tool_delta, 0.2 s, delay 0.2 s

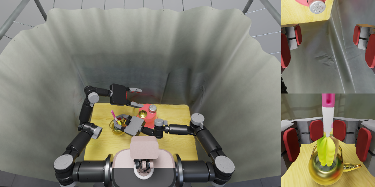R -211 1218 534, -79 40 46, 50 -1 87, 12. L -5 1063 645, 77 60 21, -8 -24 97, 106. Camera 1445, 0 84 55, 100 0 0

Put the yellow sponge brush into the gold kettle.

R478500509500500500499 L500500500500500500499
